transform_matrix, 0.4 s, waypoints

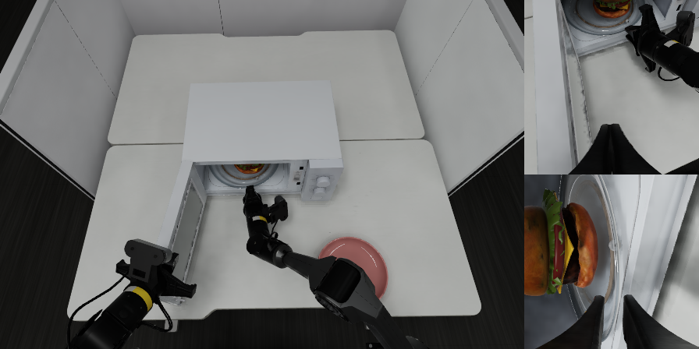R 475 60 77, 90 16 -41, -40 -7 -91, 14. L 220 218 301, 67 -23 -71, -33 -95 0, 0. Camera 58 17 995, 46 1 -89, -2 -100 -2
right matrix: 0.177 -0.400 0.899 0.475 -0.984 -0.073 0.161 0.060 0.001 -0.913 -0.407 0.077; gripper: 0.014
left matrix: 0.670 -0.326 0.667 0.220 -0.232 -0.945 -0.228 0.218 0.705 -0.002 -0.709 0.301; gripper: 0.000

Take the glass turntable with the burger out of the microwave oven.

right matrix: 0.175 -0.403 0.898 0.498 -0.984 -0.075 0.159 0.063 0.003 -0.912 -0.410 0.064; gripper: 0.015
left matrix: 0.669 -0.326 0.668 0.220 -0.233 -0.946 -0.228 0.218 0.706 -0.003 -0.709 0.301
